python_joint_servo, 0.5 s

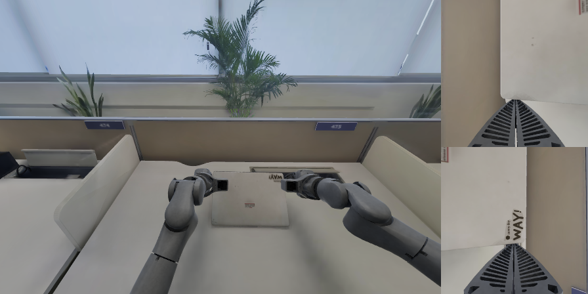R joints -47 -54 -24 -118 -37 -33 35, 648 -267 129, 81 9 -57, 58 -1 82, 0. L joints 49 -1 19 -109 93 13 -56, 654 75 127, 81 -11 -58, -58 2 -81, 0. Base. Camera 48 24 670, 85 1 -53, 1 -100 0
right.servo_j([-0.813, -0.947, -0.424, -2.066, -0.654, -0.572, 0.612])
right.gripper.move(0.000)
left.servo_j([0.849, -0.016, 0.336, -1.906, 1.615, 0.235, -0.984])
left.gripper.move(0.000)
base.move(0.000, 0.000, 0.000)

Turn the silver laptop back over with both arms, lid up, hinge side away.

right.servo_j([-0.729, -0.861, -0.510, -1.867, -0.669, -0.482, 0.539])
left.servo_j([0.795, -0.028, 0.319, -1.714, 1.575, 0.224, -0.847])
